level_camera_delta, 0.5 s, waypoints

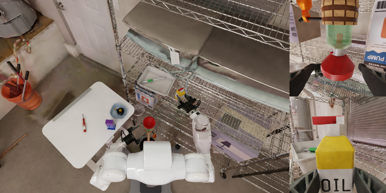R 251 1078 614, -46 3 89, 89 2 46, 46. L -38 1319 426, 81 -16 56, -57 2 82, 86. Camera 1297, -1 87 49, 100 1 0

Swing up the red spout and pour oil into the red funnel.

R475471460507484503454 L504481485470495493501
